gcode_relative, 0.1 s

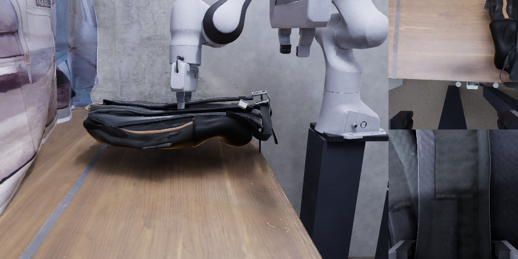R 525 -71 142, 3 16 -99, -19 -97 -17, 69. L 330 252 310, -1 0 -100, 3 -100 0, 78. Camera 520 858 341, -2 -96 -28, -100 2 0

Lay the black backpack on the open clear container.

T1 G91 G1 X-2.1 Y-9.1 Z1.5 A0.1 B0.0 C1.0 S28.2
